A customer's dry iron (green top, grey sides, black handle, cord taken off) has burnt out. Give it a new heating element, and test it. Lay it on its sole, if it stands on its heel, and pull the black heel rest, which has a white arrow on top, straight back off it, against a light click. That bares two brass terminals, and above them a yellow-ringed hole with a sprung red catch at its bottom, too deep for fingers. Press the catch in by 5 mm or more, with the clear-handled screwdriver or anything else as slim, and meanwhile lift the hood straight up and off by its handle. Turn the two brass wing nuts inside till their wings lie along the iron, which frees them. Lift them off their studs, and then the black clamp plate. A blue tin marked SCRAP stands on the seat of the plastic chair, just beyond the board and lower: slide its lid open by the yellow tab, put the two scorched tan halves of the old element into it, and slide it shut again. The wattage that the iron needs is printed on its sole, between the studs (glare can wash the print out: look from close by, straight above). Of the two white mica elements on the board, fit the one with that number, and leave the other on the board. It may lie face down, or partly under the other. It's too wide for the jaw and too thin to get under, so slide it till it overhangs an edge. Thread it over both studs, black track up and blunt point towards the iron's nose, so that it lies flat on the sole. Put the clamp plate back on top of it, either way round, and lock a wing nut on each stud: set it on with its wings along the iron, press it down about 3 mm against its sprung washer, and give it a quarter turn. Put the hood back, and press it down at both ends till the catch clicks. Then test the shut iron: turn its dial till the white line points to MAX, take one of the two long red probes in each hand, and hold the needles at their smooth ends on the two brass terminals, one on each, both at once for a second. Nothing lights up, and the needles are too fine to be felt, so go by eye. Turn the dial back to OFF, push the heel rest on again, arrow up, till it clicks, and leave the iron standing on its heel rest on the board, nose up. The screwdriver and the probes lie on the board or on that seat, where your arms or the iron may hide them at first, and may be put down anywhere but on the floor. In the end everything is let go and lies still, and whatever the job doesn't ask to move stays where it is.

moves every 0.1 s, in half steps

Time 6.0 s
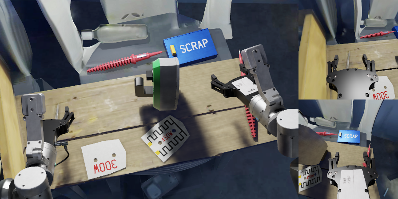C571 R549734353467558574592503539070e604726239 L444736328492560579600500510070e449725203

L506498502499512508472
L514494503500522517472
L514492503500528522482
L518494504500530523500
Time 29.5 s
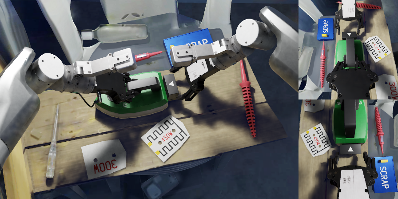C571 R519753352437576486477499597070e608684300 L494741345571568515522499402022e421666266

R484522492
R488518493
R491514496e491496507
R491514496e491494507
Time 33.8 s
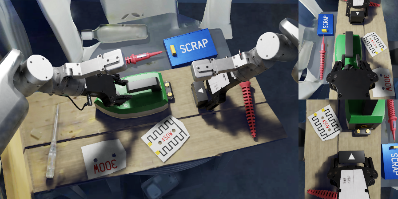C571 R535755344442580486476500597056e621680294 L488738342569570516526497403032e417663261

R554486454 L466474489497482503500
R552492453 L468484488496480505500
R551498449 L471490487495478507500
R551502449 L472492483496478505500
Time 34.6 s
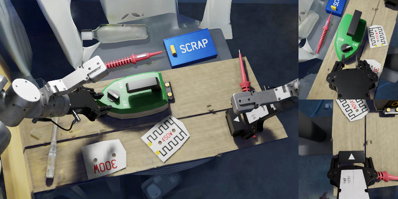C571 R556755325442580486477500597056e640672276 L474739334554579529556491418032e407660248

R529518464 L463494480493468508500e478510455
R515522478 L464496476493466508500
R504522489 L461500473491466507500
R499512497 L460498474491468507500
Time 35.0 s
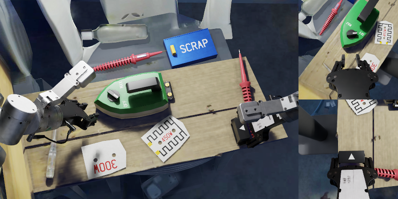C571 R559758321442580486477500597056e641671274 L465741329540585534576490435032e403662239

R498504499 L460498474491466507500
R496502499 L462496477493466508500
L460498474492466510500
L459498474490466509500
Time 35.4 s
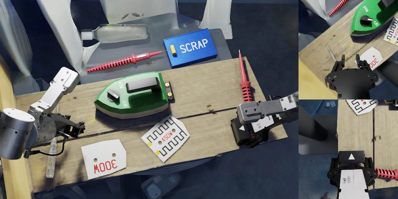C571 R559759321442580486477500597056e641672274 L456742322525590535590492458032e402662234

L458498476490468509500
L455498477492468510500
L458498476492466510500
L476496489496480505500
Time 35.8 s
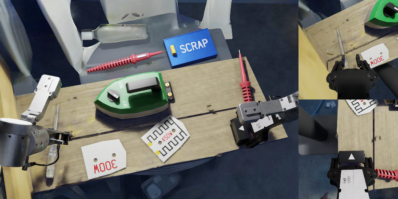C571 R558759321442580486477500597056e641672274 L447744316510594532598496480032e401662230

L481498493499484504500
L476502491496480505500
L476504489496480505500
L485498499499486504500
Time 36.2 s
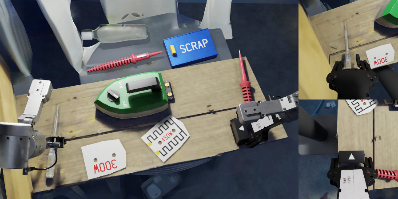C571 R558759321442580486477500597056e641672274 L443746313503596529600499492032e401662230

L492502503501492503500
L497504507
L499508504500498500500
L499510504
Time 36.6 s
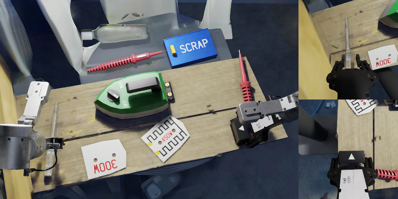C571 R558759321442580486477500597056e641672274 L442748313502596528600500495032e401663230

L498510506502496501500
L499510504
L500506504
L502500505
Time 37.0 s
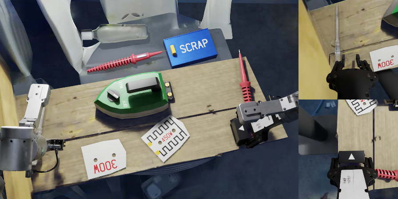C571 R558759321442580486477500597056e641672274 L441750313501596528600500496032e401663230

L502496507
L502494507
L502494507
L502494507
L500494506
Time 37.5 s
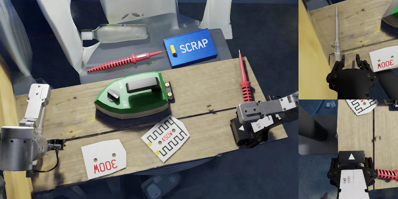C571 R558759321442580486477500597056e641672274 L442750313501596528600500496032e401664231

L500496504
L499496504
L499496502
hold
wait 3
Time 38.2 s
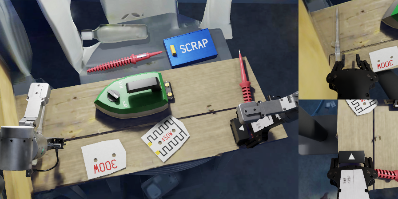C571 R558759321442580486477500597056e641672274 L442750313501596529600500496032e401663231

L485500522499492502489
L472500545498484506489
L463500563499482508493
L466500562502482507500
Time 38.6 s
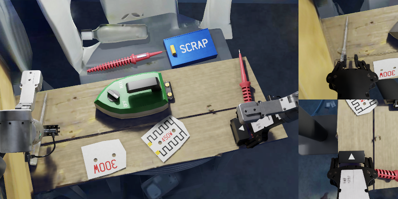C571 R558759321442580486477500597056e641672274 L436750322495596528600504507022e403664237

L469502553502484507500
L482518532500492504500
L492530516
L494536504497498501500e507526509
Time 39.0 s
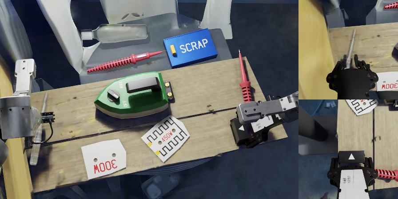C571 R558759321442580486477500597056e641672274 L432753328490595528599506513022e405665243

L497532501e506526507
L500526500
L500518500
L500516500
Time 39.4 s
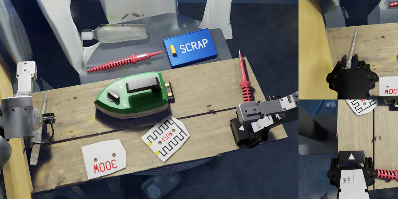C571 R558759321442580486477500597056e641672274 L432757329490596528599507513022e406669243

L500518500
L500520500
L500520500
L501516498
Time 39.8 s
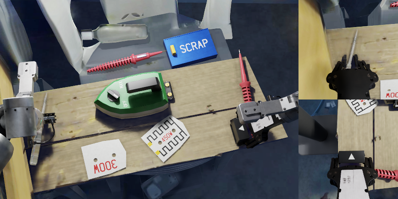C571 R558759321442580486477500597056e641672274 L432759330490596528599506513022e406670244

L499510497
L499506497
L501506496
L501506496
L501506496
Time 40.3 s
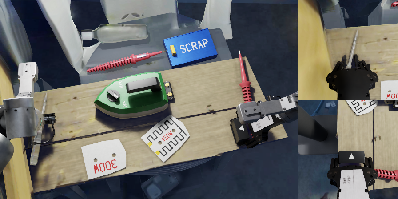C571 R558759321442580486477500597056e641672274 L432760330490596528599506513022e407670244

L501504498
hold
hold
hold
R500500500500500500515 L500502500500498500478
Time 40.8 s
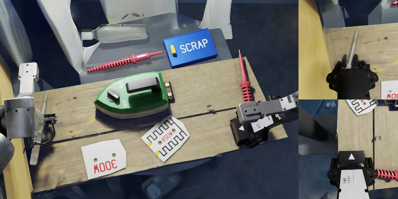C571 R558759321442580486477500597056e641671274 L432760330490596527599507513018e407670245

R500500500500500500515 L500504500500498500478
R518478504499502502513 L501504498500500500488
R533456508 L500502500500500500488
R546440515496512509500 L500502500500500500488
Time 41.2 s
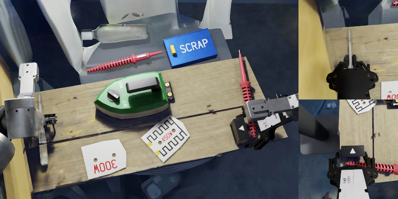C571 R562754321440579486479502598069e643669271 L432761330490596528599507513013e407670245

R544434514493520519500
R539456510495516513500
R525464512492518514500 L499492497
R510454512490524522500 L499480497
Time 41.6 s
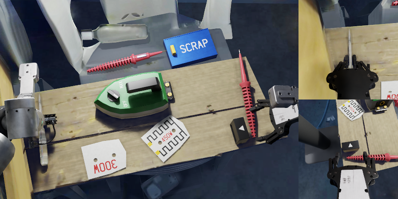C571 R567744323428569490492506599069e646665266 L432760329490596527599507513013e407670244

R499456519489528524500 L504452501
R484462520489528524500 L508428507
R470472517490522522500 L519418518507500498490
R465478513491520518500 L526422521511500498490
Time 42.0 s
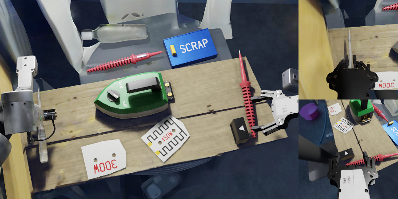C571 R563737328417556500509513599069e647663263 L435749330490596528599506514013e406666243

R463482507494516517500 L527430519512500496490e495496490
R458486503492514514500 L538440525517500494490e495504490
R453486506492516514500 L549450529522500491490
R447486504492516516500 L555452529524502492490
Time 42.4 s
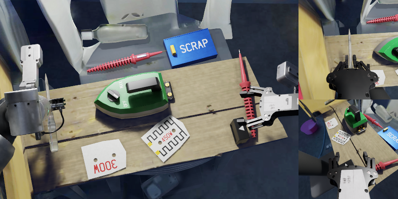C571 R555734330412547509520520596069e647664264 L443738335494591540599500515013e405666242

R464492499494510511500 L535466520517502496490
R458492499496510511500 L536466518517500496490
R443486504495516513500 L546460526522500493490
R432486500492516516500 L557452530525502490490
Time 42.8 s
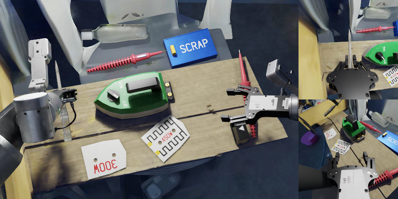C571 R545732331410539517528526592069e646666265 L451731340498585553599494514013e405667242

R456490496494508511500 L536470518515500493490
R455490496495510509500 L537470516515500495490e504518501
R440486501493518512500 L547460524522500493490e507520505
R422484492492516516500 L560452527525502490490
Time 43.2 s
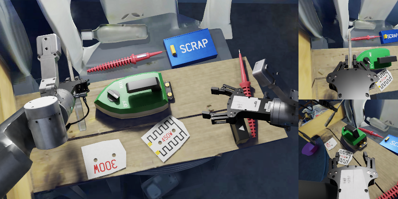C571 R535730332409533525536532587069e645669267 L459724344501577564598487514013e406669243

R453490493495508509500 L537470516515502495490
R452488492495510509500 L536468518513502494490
R441486499492518510500e488536508 L542458524517500494490
R419480487491516514500e480548514 L556450527522500491490
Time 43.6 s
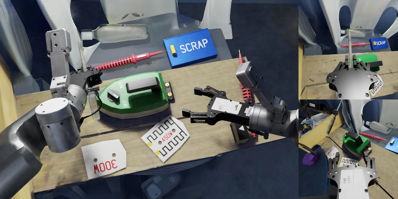C571 R524729332411529534544539581069e642675270 L467717349505569572597481512013e407670245

R449486489494510511500 L539466517515502495490
R449484487494510511500 L526476510510502497490
R440482495494518511500 L523474513510500497490
R420476485493518512500 L531472514510500497490
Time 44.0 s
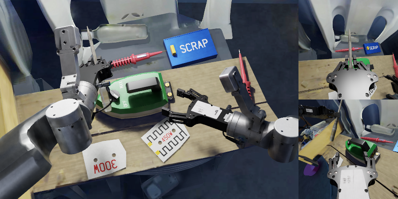C571 R513727331414525543550545574069e638682273 L473712351506563577597478510013e409671248

R445482486495510509500 L520480510
R449480483492510510500 L509488504
R443480487490520509500 L501492503
R426472476491518512500 L499492502
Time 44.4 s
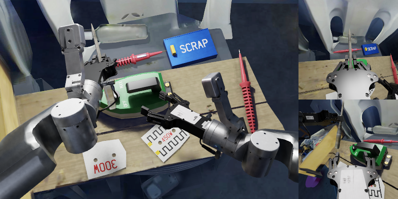C571 R502724329418523553556552564069e631691277 L475711352507562578597477510013e410672249

R451480482495508509500 L499492502
R461480483495510509500 L499492502
R464480487493516506500 L499494502
R455476477493512508500 L500496500
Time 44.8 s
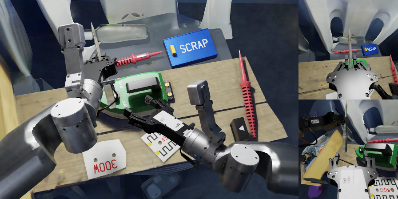C571 R494720327423522559560557556069e623699279 L475711352507562578597477509013e410672249

R464480482495510509500e460542498
R473486488495508507500e468536494
R480492497497504503500
R483494506
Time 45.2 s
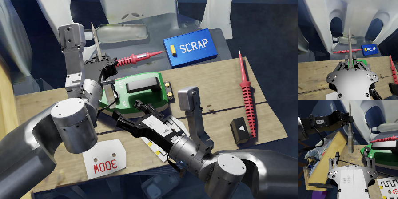C571 R488719324425522562560561552069e617705279 L475711352507562578597477509013e410672249

R485498511499502502500
R487496512
R488496510
R489496513
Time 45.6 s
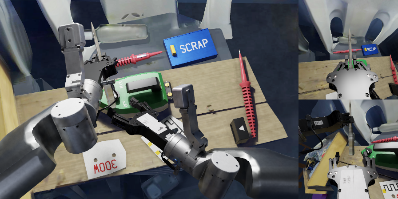C571 R486719326425522563561561551069e614706280 L475710352507562578597477509013e410672249

R492496510
R496494505
R499494504
R500496504
R500496504
R501494503
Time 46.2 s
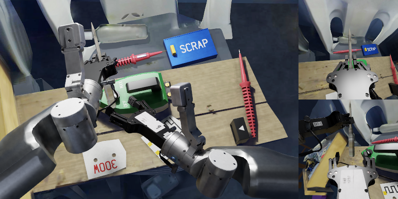C571 R485719327425522563561561551069e613706281 L475710352507562578597477509013e410672249

R499496502
hold
hold
hold
R488506510500500500465
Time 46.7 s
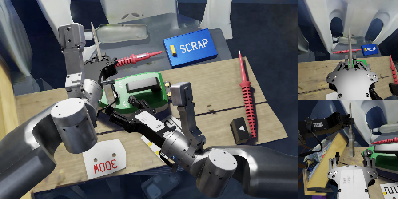C571 R485719327425522563561561551064e613706281 L475710352507562578597477509013e410672249

R478510519502500501465
R477512521503498499476
R483510517503498499494
R490506509
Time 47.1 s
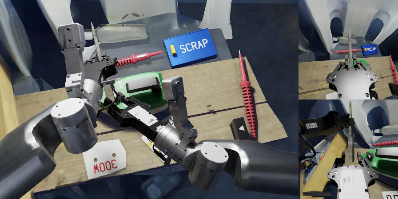C571 R481721331425521562560560552035e609707282 L475710352507562578597477509013e410672249

R491504507
R488504508
R488504508
R488504508
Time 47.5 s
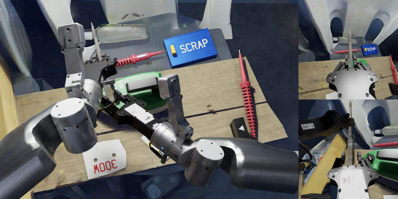C571 R479722332425521562560560552035e607708283 L475710352507562578597477509013e410672249

R488504510
R488502508
R494500504
hold
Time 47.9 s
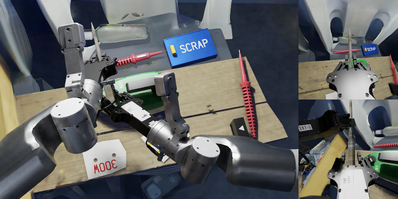C571 R477722334425521562560560553035e606708284 L475710352507562578597477509013e410672249

hold
hold
R499502502500500500465
R500502500500500500465
R500500500500500500478
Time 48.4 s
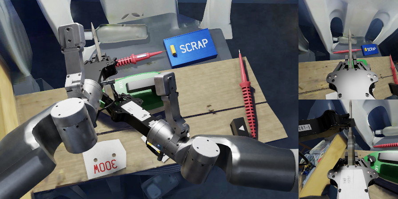C571 R477722334425521562560560553018e606708284 L475710352507562578597477509013e410672249

R500500500500500500483
R500500500500500500483
R500500500500500500483
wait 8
L500500500500500500530
L500500500500500500530
L500500500500500500525
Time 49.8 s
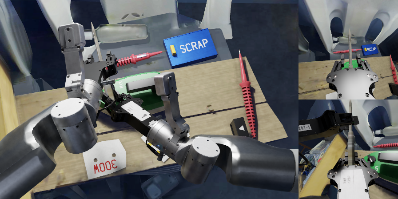C571 R477722334425521562560560553018e606708284 L475710352507562578597477509038e409671249

L500500500500500500507
hold
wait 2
L498484482
L497470463
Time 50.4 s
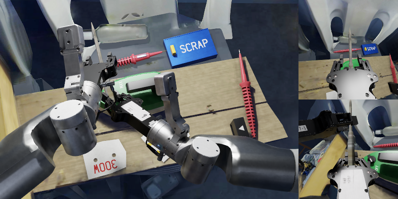C571 R477722334425521562560560553018e606708284 L475709350507562578597477510041e409671248

L500472461501512503500
L503482465500524504500
R525504507502494494490 L501502479500530504500
R549508516504488491490 L503514493502532507500
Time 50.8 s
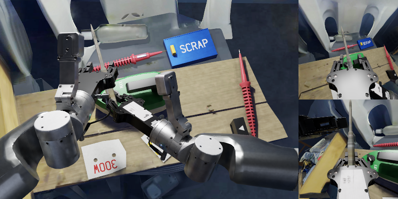C571 R480723334423522560559559555018e609706284 L476706344519561577598480491041e405668241

R570510529508484486490 L499524497502530507500
R573512528511480483490 L499526497500528506500
R564510524510484485490 L497524497498520506500
R564512524508482484490 L501524498498522506500
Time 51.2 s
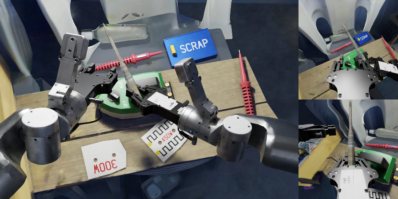C571 R492726337418528549556549566018e622696283 L477709344532561572595484472041e403667237

R567516521509476482490 L504524500500530506500
R555512525509486486490e535470487 L497520501499520504500
R554512522510484485490e528474487 L497522501499520504500e501508498
R561518514510474480490 L503524499500532506500e501508503
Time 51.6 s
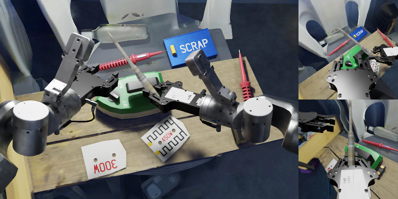C571 R502728339414534537549539578018e629689281 L478713344543562565588488454041e403667237

R576522531513476477490 L503530499500534506500
R573518532515474478490 L502528501500534506500
R571522527513474477490 L503528499499534508500
R572524529510474478490 L502524501502534507500
